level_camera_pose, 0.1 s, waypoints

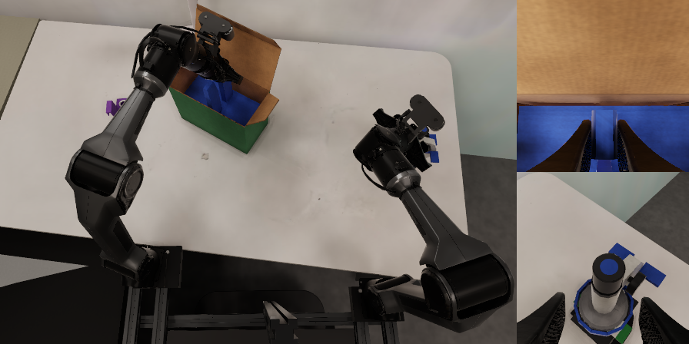R 357 670 333, 65 64 41, 53 0 -85, 51. L -89 660 510, 27 86 43, 86 -1 -52, 16. Camera 878, 0 94 34, 100 0 0
R589668333565564541553500415051 L478665378527586543586499448016

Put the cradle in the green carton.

R589668333564565542554501416052 L477671378527585545586500448000
